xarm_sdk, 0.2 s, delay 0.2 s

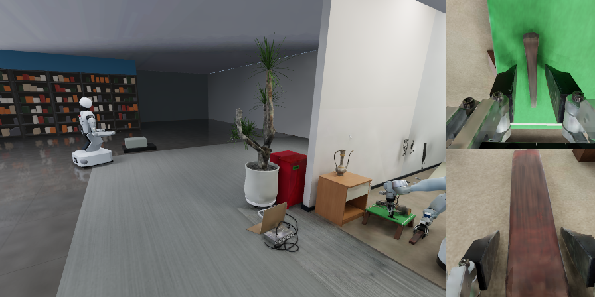R 232 -115 16, -4 86 -50, 100 4 0, 58. L 415 -1 162, -21 -1 -98, 5 -100 0, 25. Camera -285 2298 1271, 83 -50 -24, -51 -86 0
right.set_servo_cartesian([232.0, -115.2, 15.9, -179.8, -59.8, 92.1])
right.set_gripper_position(489)
left.set_servo_cartesian([414.9, -0.6, 162.4, -179.9, 12.4, 3.0])
left.set_gripper_position(214)

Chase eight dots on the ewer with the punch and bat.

right.set_servo_cartesian([232.8, -114.7, 15.3, -180.0, -59.8, 92.1])
right.set_gripper_position(486)
left.set_servo_cartesian([415.4, -1.3, 159.4, -179.8, 12.2, 3.3])
left.set_gripper_position(200)
